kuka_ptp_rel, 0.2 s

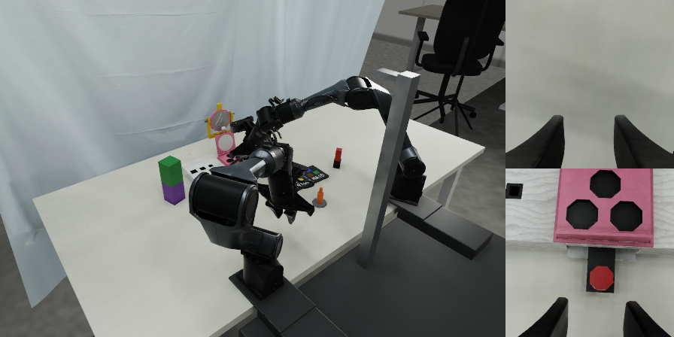R joints 24 124 -93 -31 49 69, 384 52 84, 51 1 -86, -1 -100 -2, 33. L joints -63 49 -25 -5 56 14, 64 145 104, 9 -25 -96, -94 -33 0, 30. Camera -481 634 722, 69 -48 -54, -58 -82 0

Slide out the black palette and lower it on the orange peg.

R: PTP_REL {A1 -0.09, A2 -0.06, A3 0.09, A4 0.11, A5 -0.06, A6 -0.24}
R: GRIP(33.8)
L: PTP_REL {A1 0.07, A2 -0.11, A3 0.02, A4 -0.02, A5 -0.01, A6 0.17}
L: GRIP(31.0)
